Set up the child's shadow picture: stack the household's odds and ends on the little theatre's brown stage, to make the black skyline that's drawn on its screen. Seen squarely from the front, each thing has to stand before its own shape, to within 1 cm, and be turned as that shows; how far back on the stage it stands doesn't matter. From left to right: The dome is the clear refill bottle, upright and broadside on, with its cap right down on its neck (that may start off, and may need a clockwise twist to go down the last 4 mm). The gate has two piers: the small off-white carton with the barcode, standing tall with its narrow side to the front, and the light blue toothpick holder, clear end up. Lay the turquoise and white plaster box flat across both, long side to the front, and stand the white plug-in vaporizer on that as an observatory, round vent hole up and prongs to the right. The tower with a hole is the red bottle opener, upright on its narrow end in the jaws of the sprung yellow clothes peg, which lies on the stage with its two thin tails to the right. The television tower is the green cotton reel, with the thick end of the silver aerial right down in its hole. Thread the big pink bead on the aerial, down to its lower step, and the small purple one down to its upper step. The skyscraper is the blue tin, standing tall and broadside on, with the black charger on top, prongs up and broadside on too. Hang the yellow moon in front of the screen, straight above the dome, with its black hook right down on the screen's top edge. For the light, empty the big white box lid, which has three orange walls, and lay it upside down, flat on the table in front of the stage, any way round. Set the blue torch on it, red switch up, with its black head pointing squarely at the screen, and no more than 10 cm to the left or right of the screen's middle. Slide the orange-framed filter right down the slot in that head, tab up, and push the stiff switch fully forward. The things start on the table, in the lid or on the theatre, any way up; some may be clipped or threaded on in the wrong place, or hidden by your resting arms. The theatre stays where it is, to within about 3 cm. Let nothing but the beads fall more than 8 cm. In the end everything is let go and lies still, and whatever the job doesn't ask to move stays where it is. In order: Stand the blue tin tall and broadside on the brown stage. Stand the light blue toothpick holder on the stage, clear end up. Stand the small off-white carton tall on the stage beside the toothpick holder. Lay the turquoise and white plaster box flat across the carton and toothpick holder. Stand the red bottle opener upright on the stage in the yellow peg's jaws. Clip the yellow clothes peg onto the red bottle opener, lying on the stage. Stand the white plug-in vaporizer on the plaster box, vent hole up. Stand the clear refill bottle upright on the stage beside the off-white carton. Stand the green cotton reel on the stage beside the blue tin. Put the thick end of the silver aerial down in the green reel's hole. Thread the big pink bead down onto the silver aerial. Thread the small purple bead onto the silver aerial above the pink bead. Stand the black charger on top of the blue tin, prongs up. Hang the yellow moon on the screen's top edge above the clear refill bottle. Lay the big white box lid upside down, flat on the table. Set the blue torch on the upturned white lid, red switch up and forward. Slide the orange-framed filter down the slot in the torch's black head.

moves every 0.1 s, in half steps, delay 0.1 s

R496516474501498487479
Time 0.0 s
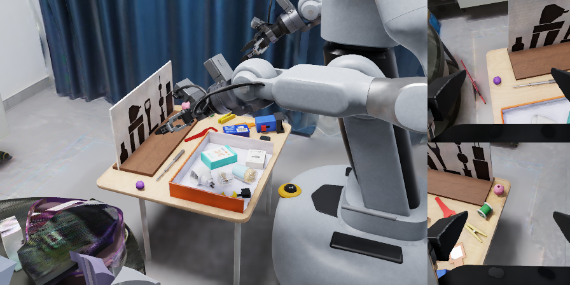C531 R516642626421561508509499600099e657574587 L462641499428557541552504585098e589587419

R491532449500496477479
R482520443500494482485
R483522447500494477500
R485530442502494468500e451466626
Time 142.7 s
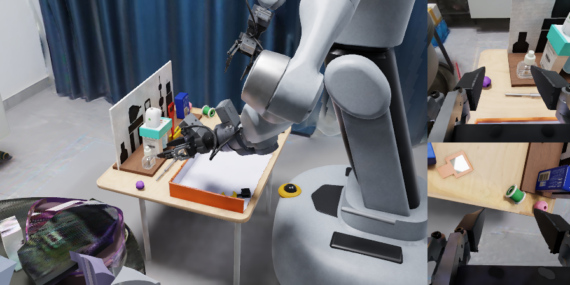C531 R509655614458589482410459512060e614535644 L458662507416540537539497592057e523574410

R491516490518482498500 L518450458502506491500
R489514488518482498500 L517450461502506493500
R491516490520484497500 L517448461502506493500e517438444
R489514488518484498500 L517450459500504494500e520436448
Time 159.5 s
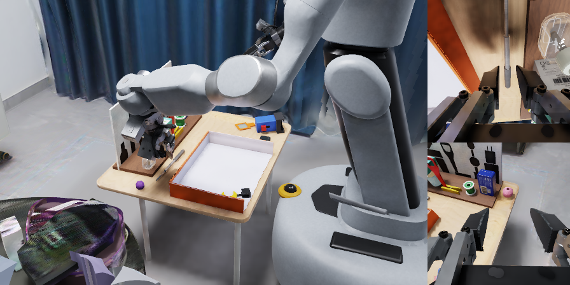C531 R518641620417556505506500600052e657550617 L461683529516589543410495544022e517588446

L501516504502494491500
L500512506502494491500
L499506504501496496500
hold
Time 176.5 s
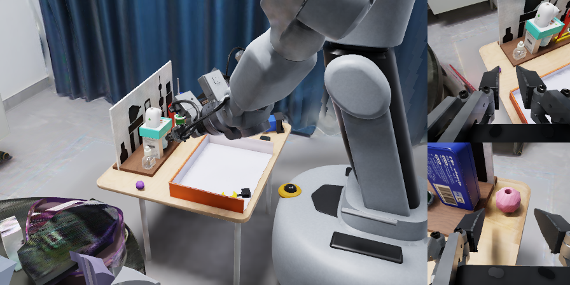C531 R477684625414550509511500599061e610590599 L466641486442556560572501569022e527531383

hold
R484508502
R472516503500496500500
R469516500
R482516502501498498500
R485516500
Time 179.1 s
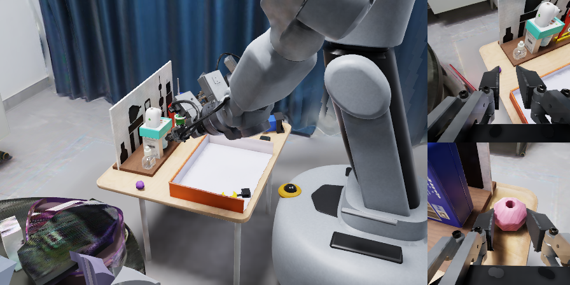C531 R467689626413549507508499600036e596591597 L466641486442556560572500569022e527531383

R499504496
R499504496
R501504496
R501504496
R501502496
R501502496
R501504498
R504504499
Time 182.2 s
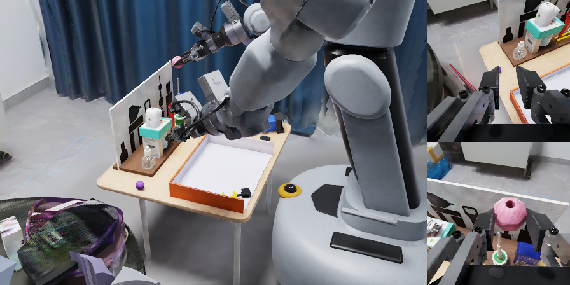C531 R463634594413549510511499599036e619591594 L466641486442556560572501569022e527531383

R501510487e496498507
R501520496e497496511
R500522502
R500518502
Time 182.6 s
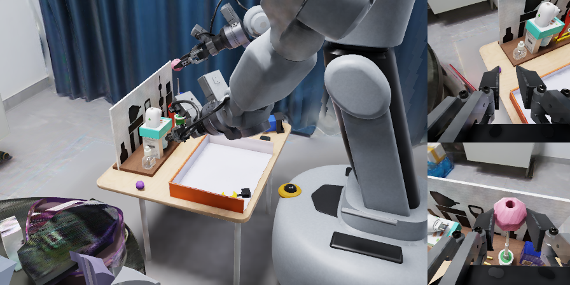C531 R463635591413549510511500599036e618591594 L466641486442556560572501569022e527531383

R502516501
R502516500
R501518498
R501514498
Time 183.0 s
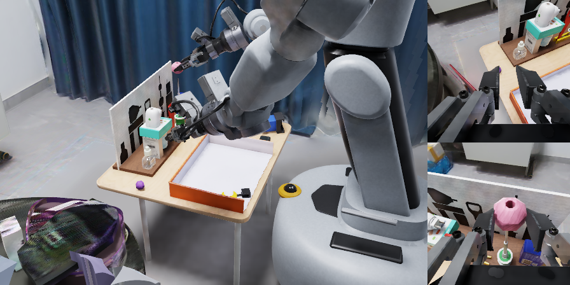C531 R463638592413548510511499599036e618591594 L466641486442556560572501569022e527531383

R501508496
R499504496e496498507
R499504496e496498507
hold
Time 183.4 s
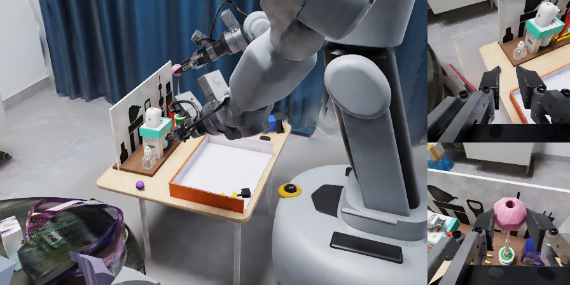C531 R463639591413549510511500599036e618591595 L466641486442556560572501569022e527531383

hold
hold
hold
hold
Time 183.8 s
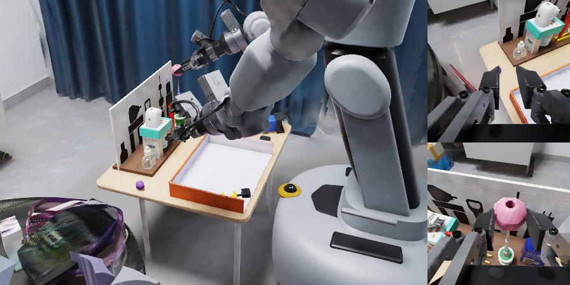C531 R463639592413549510511500599036e618591595 L466641486442556560572501569022e527531383

hold
R500506500
R498512500498502499490
R500510498
R497506497
R498508499
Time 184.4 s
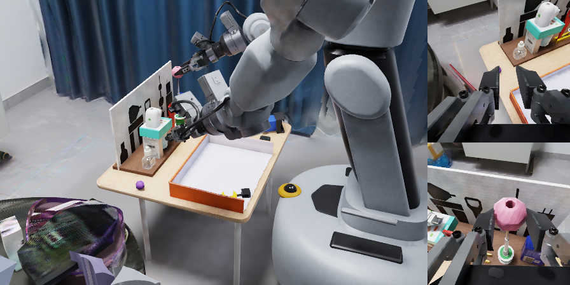C531 R463641592414550510512500599036e617591595 L466641486442556560572501569022e527531383

R500512498
R499512496
R499510494
R499508494
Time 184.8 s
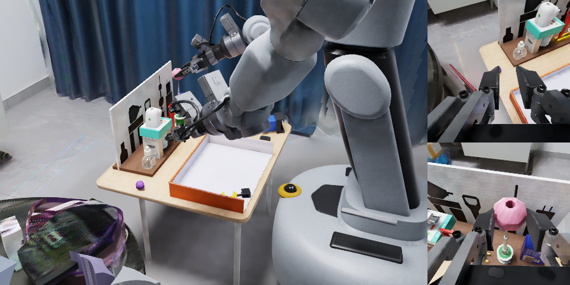C531 R463643592414550511512500599036e617591595 L466641486442556560572501569022e527531383

R499504494
R499500494
R499498494
R499498494
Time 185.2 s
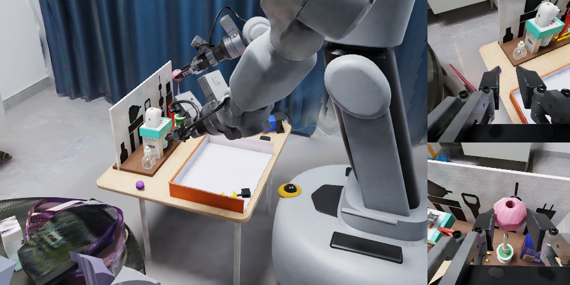C531 R463644592414550511512500599036e617591594 L466641486442556560572501569022e527531383

R499498494
R499498494
R499498496
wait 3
R500520500
R500538500
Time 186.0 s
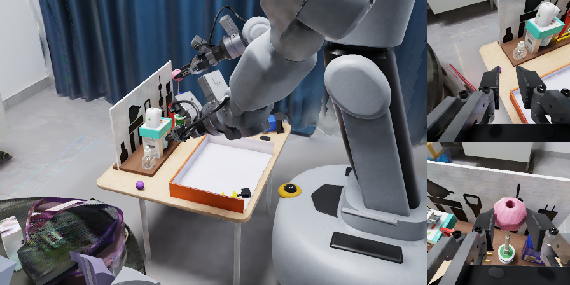C531 R463644592414549510512500599036e617592594 L466641486442556560572501569022e527531383

R502534501
R502528501
R498526500
R500532500
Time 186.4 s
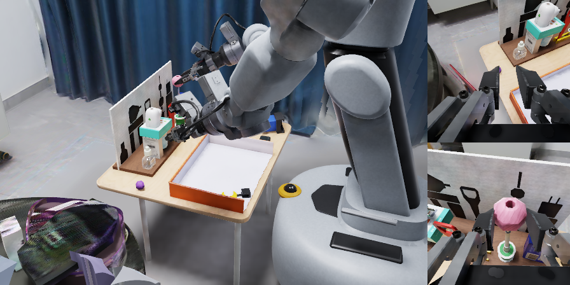C531 R463650592414549510512501599036e616592593 L466641486442556560572501569022e527531383

R500520500
R500514502
R498512500
R500510500
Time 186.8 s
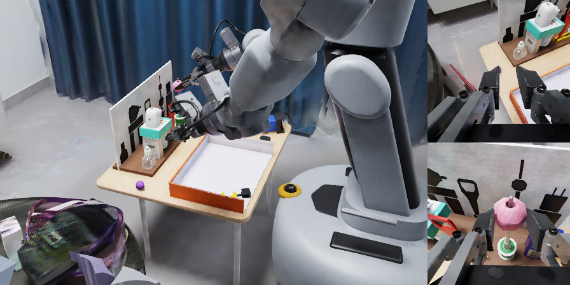C531 R463654592414549510512501599036e615592592 L466641486442556560572501569022e527531383

R500510500
R498510500
R500516500
R500516500
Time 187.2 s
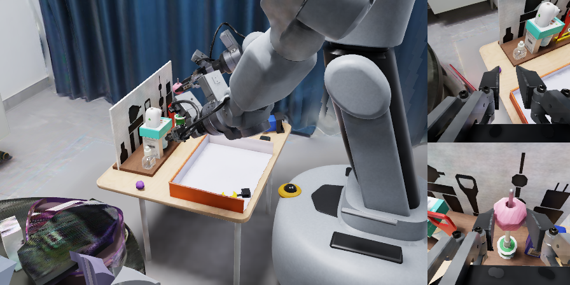C531 R463656592414549510512501599036e615593592 L466641486442556560572501569022e527531383

R500512500
R500504500
hold
hold
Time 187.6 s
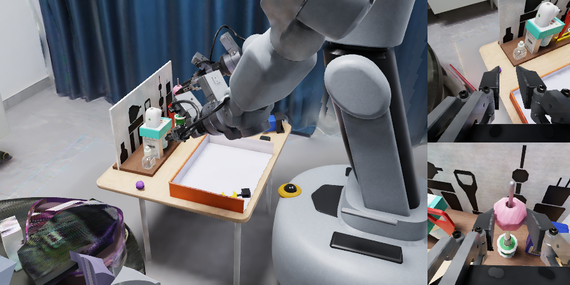C531 R463658592414550510512500599036e614593592 L466641486442556560572501569022e527531383

hold
R498510500
R498518500
R500524502
R502520501
R500518500
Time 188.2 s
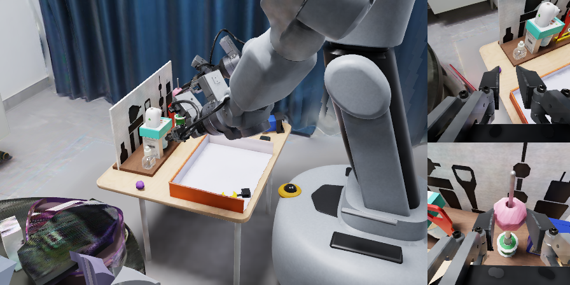C531 R463661592414549510512501599036e613593591 L466641486442556560572501569022e527531383

R500518500
R500516500502500501490
R500514502
R502510500500500498514
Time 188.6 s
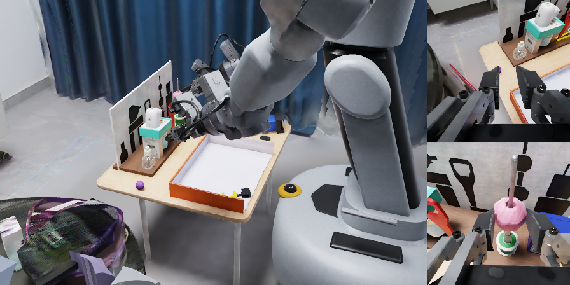C531 R462663592413549510512500599036e612594590 L466641486442556560572501569022e527531383

R500504502500500498512
R499500502500500500509
hold
hold
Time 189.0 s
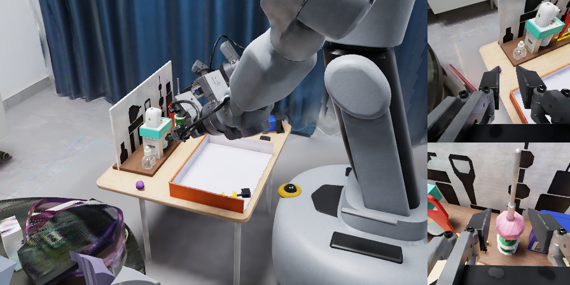C531 R463664591413549510512500599046e612594590 L466641486442556560572501569022e527531383

hold
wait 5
R516490500 L494514508488510503527
R533482498 L487530516477522506527
R552474501 L483524521477522508519
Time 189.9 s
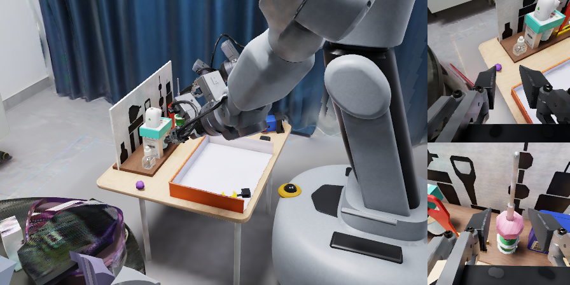C531 R464663591413549510511500599046e614593591 L466643487445559559576506565037e527532384

R563468503 L483520515479520507506
R553472505 L488514511485516506500
R549476515500498498500 L488512509487514505500
R556474527 L490514511484516504500
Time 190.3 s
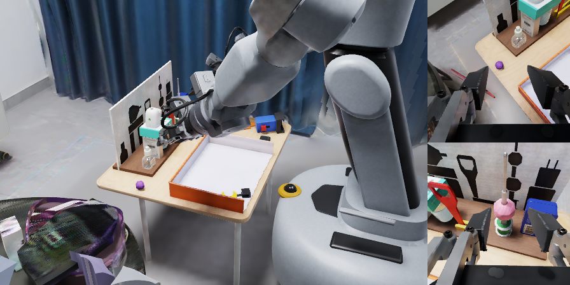C531 R475658592414549510511500599046e625589594 L464648489451565558584518552049e524536386

R560474534 L490514511484516504500
R559476531500498498500 L490512511483518506500
R558476535 L490514511483518506500
R557474539501500498500 L492514510483516504500
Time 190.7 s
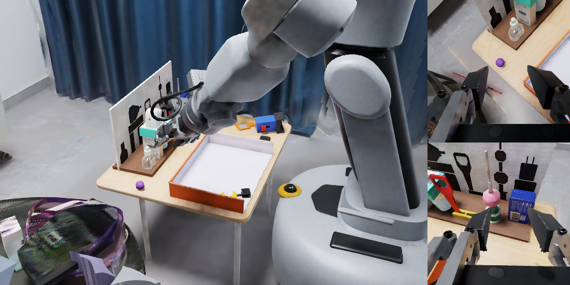C531 R487653599414551508510500600046e636582600 L462651491455571555589527538050e522538388

R558478535501498496500 L494516508483516504500
R558476535 L494514510483518504500
R555478538501498498500e548454517 L494514508483516504500
R556480535e545454516 L492512510485516506500
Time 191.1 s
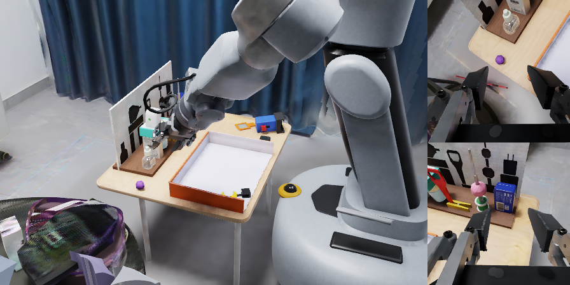C531 R498649606415552508509500600046e646573606 L460654492459576550591534522050e519540390

R557478539499500496500 L494514510483518504500
R558480541 L494516508483518504500
R555476540501498498500 L492512510484516504500
R559480539 L495516505483516504500
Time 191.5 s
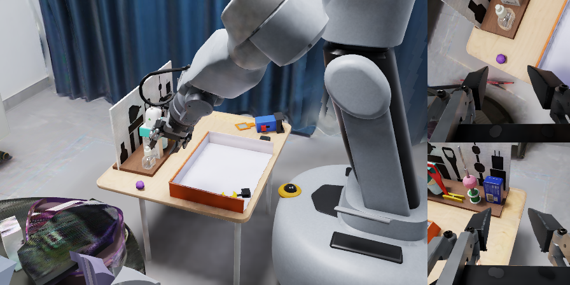C531 R510644614416554507508500600046e654562610 L459657494463581545592539506050e515543394

R557480537 L494512508483518506500
R534490520 L494516510479520505500
R512498505 L490520511475524506500
L489518513475526506500
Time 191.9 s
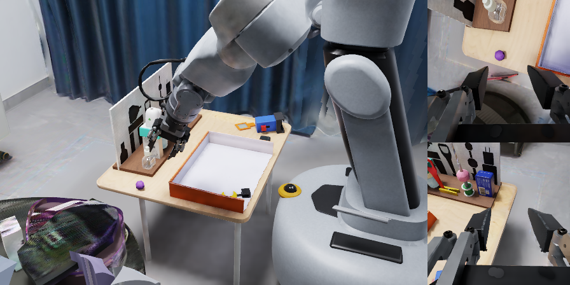C531 R518642620417555507508499600046e659553613 L458660495465586538590542486050e511545398

L490520509475524506500
L488520509475524508500
L490520509473526507500
L490520509473526507500
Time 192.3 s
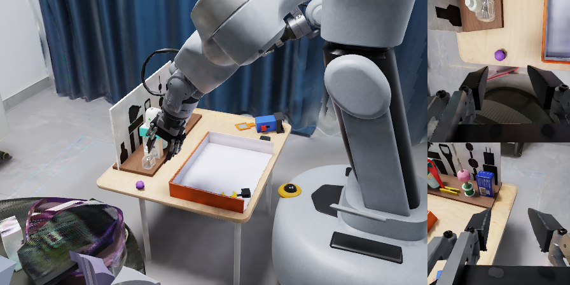C531 R518642620417555507508499600046e659553613 L456664497467590527582542462050e504547406

L488520511475524508500e473514542
L489522507475524506500e476516543
L491524506473524507500
L485520508473526507500
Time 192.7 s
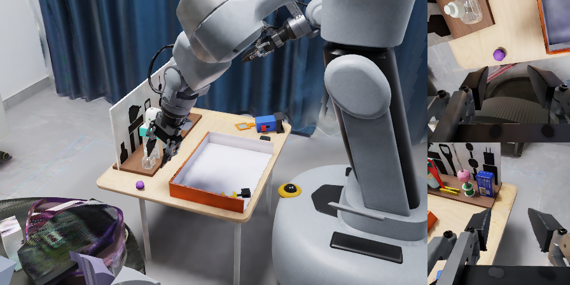C531 R518641620417555507508499600046e659552613 L453668499466593516571536439050e497549415

L488522509475526506500
L483522506473524509500
L489524507473526507500
L485524508473526507500e484518551
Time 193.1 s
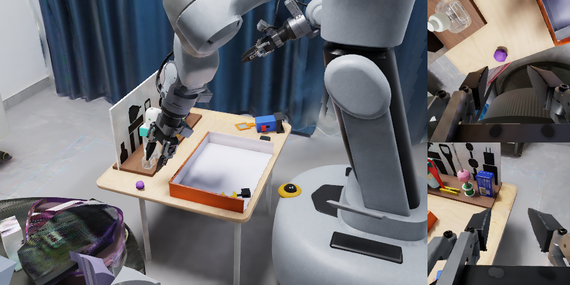C531 R518641620417555507508499600046e659552613 L451673501463593504556526421050e491550427

L483524504473524509500e490522550
L489530505475522506500
L489526505477522506500
L484516502483516504500
